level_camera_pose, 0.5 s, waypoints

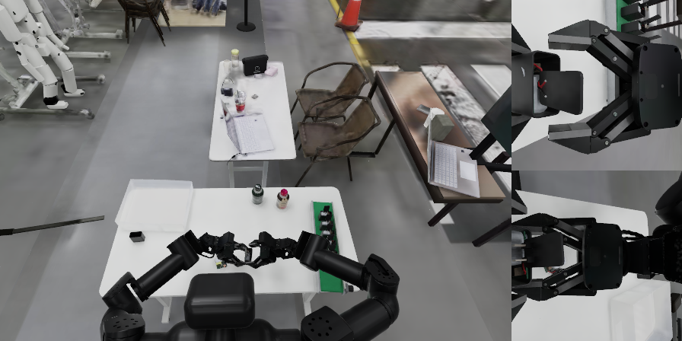R 5 1153 447, -80 59 8, 11 2 99, 75. L -12 1187 451, 85 52 -10, -11 0 -99, 55. Camera 1307, 2 78 62, 100 -3 0
R501788362420559508511502599075 L497797363585552490489500401055

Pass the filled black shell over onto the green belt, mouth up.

R500788362438578506511500599076 L497797363585552490489500401014
